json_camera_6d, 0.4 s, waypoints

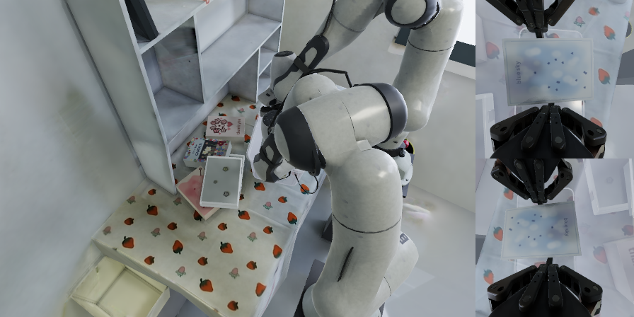R 172 -97 1255, 2 77 64, -97 -15 21, 0. L 162 30 1182, 17 43 89, 96 13 -25, 0. Camera 989, 0 -60 -80
{"right": {"position": [0.172, -0.097, 1.255], "rotation": [-0.261, 0.619, -0.741, -0.965, -0.153, 0.211], "gripper": 0.000}, "left": {"position": [0.162, 0.030, 1.182], "rotation": [0.218, -0.895, 0.388, 0.961, 0.127, -0.247], "gripper": 0.000}}

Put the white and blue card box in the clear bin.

{"right": {"position": [0.172, -0.088, 1.261], "rotation": [-0.265, 0.616, -0.742, -0.964, -0.147, 0.222], "gripper": 0.000}, "left": {"position": [0.162, 0.017, 1.189], "rotation": [0.217, -0.906, 0.364, 0.962, 0.136, -0.235], "gripper": 0.000}}
